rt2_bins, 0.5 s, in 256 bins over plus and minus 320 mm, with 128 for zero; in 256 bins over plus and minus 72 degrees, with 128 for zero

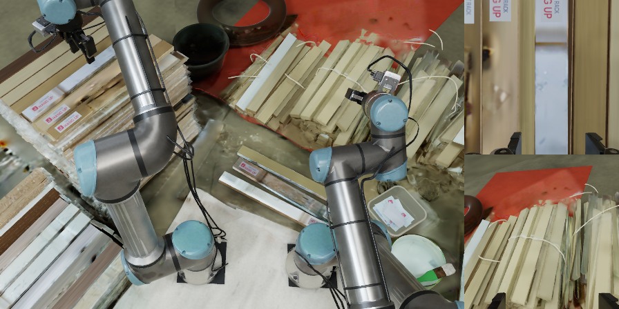R 344 -317 446, 70 -12 -70, -32 -94 -15, 88. L 433 509 520, 0 0 -100, 60 80 0, 64. Camera -472 22 1418, 54 4 -84, 4 -100 -2

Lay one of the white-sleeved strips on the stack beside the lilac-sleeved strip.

0 128 128 128 128 128 128 0 129 105 131 130 125 100 68
